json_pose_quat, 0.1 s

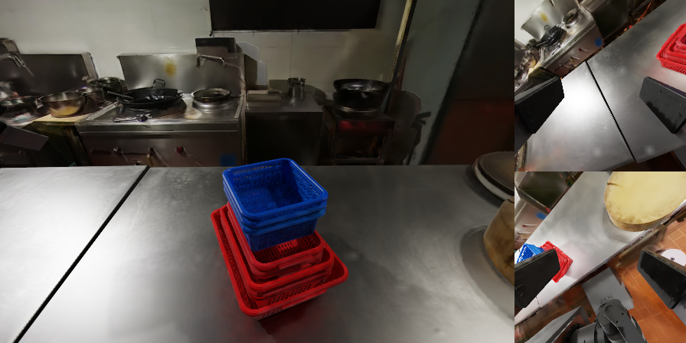R 256 -480 457, 53 1 -85, -51 -79 -33, 86. L 488 391 402, 78 -3 -63, -36 -84 -41, 86. Base. Camera 134 -3 531, 86 3 -51, 3 -100 -1
{"right": {"position": [0.256, -0.480, 0.457], "rotation": [0.092, -0.910, 0.308, -0.263], "gripper": 0.086}, "left": {"position": [0.488, 0.391, 0.402], "rotation": [0.112, -0.862, 0.264, -0.417], "gripper": 0.086}, "base": [0.000, 0.000, 0.000]}

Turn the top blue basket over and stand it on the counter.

{"right": {"rotation": [0.091, -0.910, 0.307, -0.262]}, "left": {"rotation": [0.111, -0.862, 0.264, -0.418]}, "base": [0.010, -0.001, 0.002]}
